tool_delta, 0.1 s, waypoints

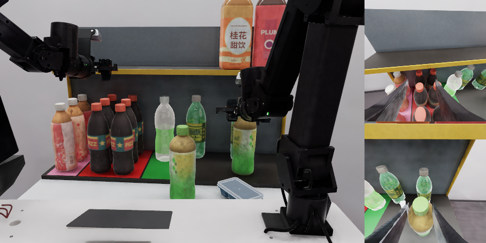R 180 204 835, 7 29 95, 100 0 -8, 46. L -237 93 879, 22 20 96, 97 1 -22, 55. Camera 404, 0 27 96, 100 0 0

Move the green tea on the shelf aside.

R504501505500503500467 L479589544501500499501
